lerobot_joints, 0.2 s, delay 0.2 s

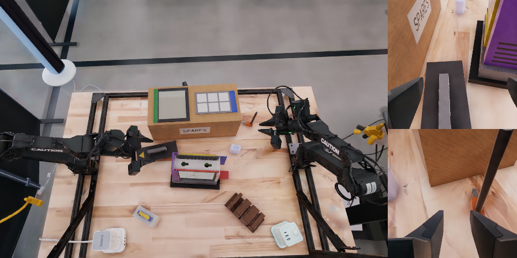R joints -78 46 8 -15 -47 -43, 147 -298 64, 24 80 -55, 95 -30 -2, 24. L joints 5 48 18 -3 -1 -1, 33 176 122, 11 -83 -54, -99 -13 0, 79. Camera -291 9 1034, 41 -1 -91, -3 -100 -1
{"right_j1.pos": -78.3, "right_j2.pos": 46.0, "right_j3.pos": 8.3, "right_j4.pos": -15.5, "right_j5.pos": -47.3, "right_j6.pos": -42.8, "right_grip.pos": 30, "left_j1.pos": 5.0, "left_j2.pos": 47.9, "left_j3.pos": 17.6, "left_j4.pos": -2.9, "left_j5.pos": -1.3, "left_j6.pos": -0.6, "left_grip.pos": 99}

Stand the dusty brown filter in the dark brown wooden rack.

{"right_j1.pos": -61.9, "right_j2.pos": 32.5, "right_j3.pos": 14.5, "right_j4.pos": -31.5, "right_j5.pos": -36.8, "right_j6.pos": -31.8, "right_grip.pos": 30, "left_j1.pos": -0.5, "left_j2.pos": 50.3, "left_j3.pos": 22.7, "left_j4.pos": -2.5, "left_j5.pos": -2.1, "left_j6.pos": -1.1, "left_grip.pos": 99}
